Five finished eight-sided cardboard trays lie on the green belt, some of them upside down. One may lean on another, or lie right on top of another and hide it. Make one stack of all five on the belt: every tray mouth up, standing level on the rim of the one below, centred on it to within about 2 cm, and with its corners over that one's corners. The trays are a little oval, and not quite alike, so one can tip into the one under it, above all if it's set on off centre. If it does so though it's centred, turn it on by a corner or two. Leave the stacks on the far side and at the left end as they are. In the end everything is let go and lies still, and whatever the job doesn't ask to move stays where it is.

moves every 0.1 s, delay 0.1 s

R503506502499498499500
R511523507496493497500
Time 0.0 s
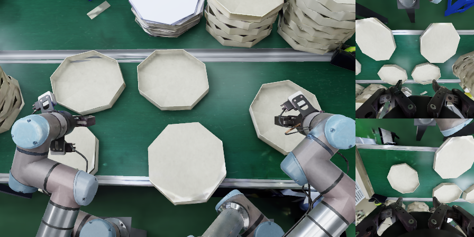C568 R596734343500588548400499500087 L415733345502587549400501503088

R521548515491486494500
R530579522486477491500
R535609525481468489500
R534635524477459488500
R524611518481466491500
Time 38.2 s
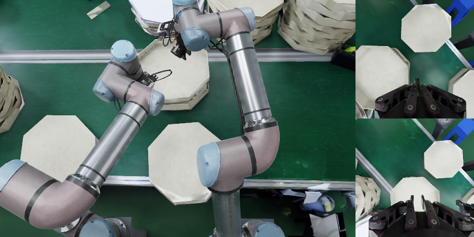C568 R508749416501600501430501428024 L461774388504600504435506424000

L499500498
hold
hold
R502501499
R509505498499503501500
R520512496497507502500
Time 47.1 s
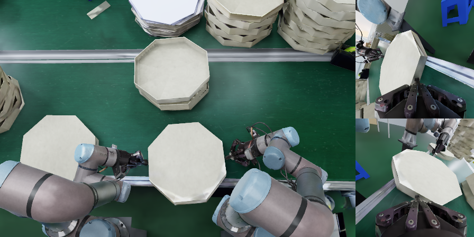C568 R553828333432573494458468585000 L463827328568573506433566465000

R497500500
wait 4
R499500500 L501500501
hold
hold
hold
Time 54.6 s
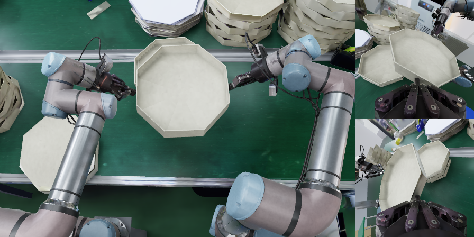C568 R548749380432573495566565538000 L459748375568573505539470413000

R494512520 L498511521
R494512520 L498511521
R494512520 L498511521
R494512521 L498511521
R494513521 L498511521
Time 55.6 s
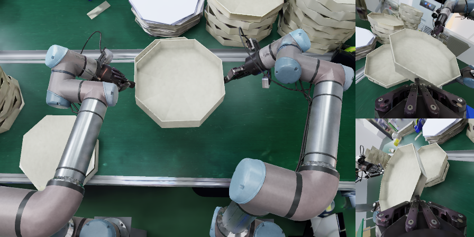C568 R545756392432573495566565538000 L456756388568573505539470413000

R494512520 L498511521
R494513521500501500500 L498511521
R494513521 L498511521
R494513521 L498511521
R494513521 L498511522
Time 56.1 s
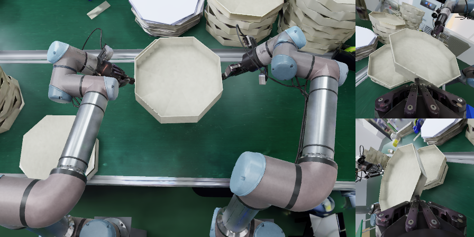C568 R544760398432573495566565538000 L455760394568573504538470413000

R494512520 L499511522
R494512520 L499511522
R494512520 L499511521501501499500
R494512521 L498511521
R494513521 L498511521
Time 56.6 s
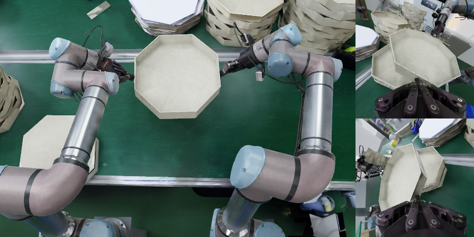C568 R543764404432573495567564538000 L454763400568573505538470413000

R494513521 L498511521
R494513521 L498511522
R494513521 L498511522
R494513521 L498511522
R494513521 L498511521
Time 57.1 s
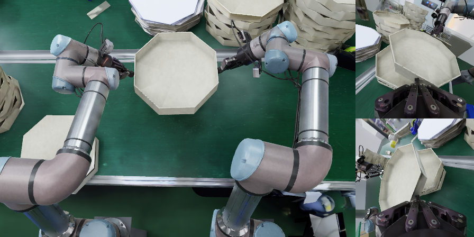C568 R541768410432573495567564538000 L453767406568573505538470412000

R494513520 L498511521
R494513520 L499511521500501499500
R493513520 L499512521
R493513521 L499512522
R493513521 L498512521
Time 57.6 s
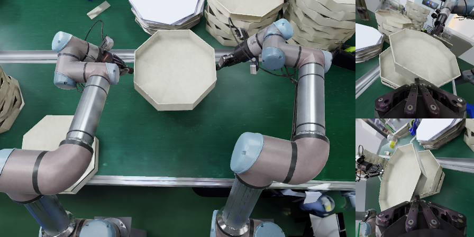C568 R540772416432573495567564538000 L451771413568573504537471412000

R493513521500501501500 L498512521
R493513521 L498512521
R493513520 L499511521
R493513520 L499511521
R493513520 L499511521
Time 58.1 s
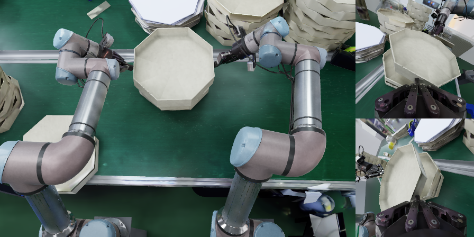C568 R539776422432573496567565537000 L450775419568573504537471412000

R493512520 L499511521
R494512519 L499511520500501500500
R494509516 L499509516
R494509514 L500508515
R494508513 L500508513
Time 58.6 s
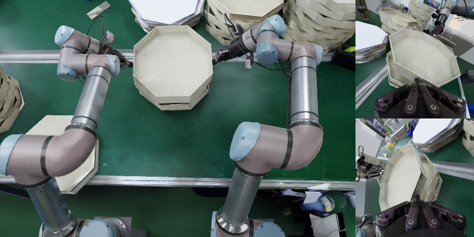C568 R538779427432573496567565537000 L449778425568573504537471412000

R494508513 L500508513
R494508512 L500507512
R494507511 L500506512
R494507510 L500506511
R495506510 L500505510
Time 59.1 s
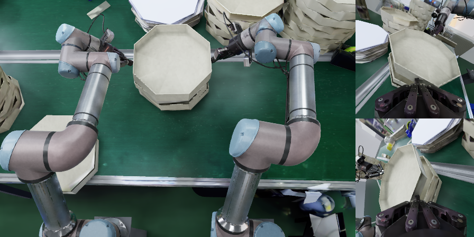C568 R537782431432573496567565537000 L448781429568573504537471412000

R495505509 L500505509
R495505508 L501504508
R495505507 L501504507
R495504506 L501503506
R495504506 L501503506
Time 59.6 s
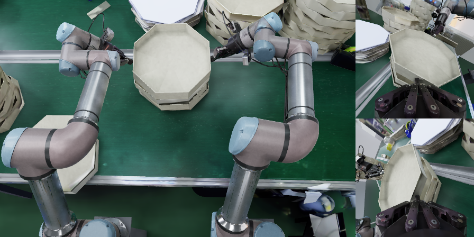C568 R536783433432573496567565537000 L448782431568573504537471412000

R495503505 L501503505
R495503505 L501502505
R495503504 L501502504
R496503504 L501502504
R496503504 L502502504
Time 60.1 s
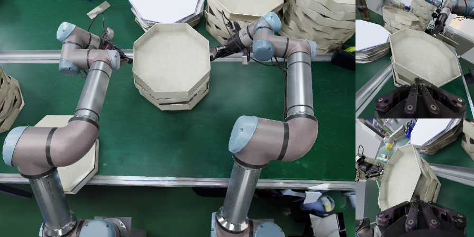C568 R536784435432573496567565537000 L447783433568574504537471412000

R496503504 L502502504
R496502504 L502502504
R496502504 L501502504
R495502504 L501502504
R495502504 L501501504
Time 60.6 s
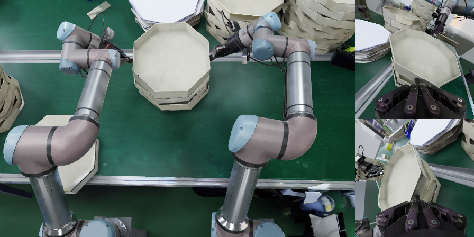C568 R536785436432573496567565537000 L447784434568574504537471412000

R495503503 L501501503
R496503503 L502501503
R496502502 L502501502
R496501502 L502500502
R496501501 L502500501
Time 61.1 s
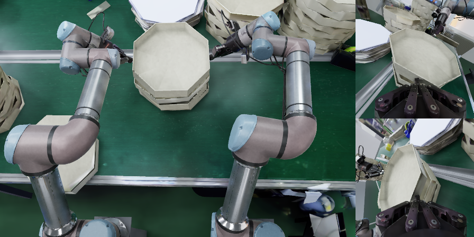C568 R536785437432573496567565537000 L447784435568574504537471412000

R496501501 L502500501
R496501501 L502500500
R496500500 L502500500
R496500500 L502499500
R496500500 L502499500
R496505500 L502504497
R496508499500498500500 L501508494
R495512498 L501511491500499499500
R495515498500497500500 L501512490
R495515498500497500500 L501511489500498499500
R496515498500497501500 L501510490
R496514498500497501500 L501509490500498499500
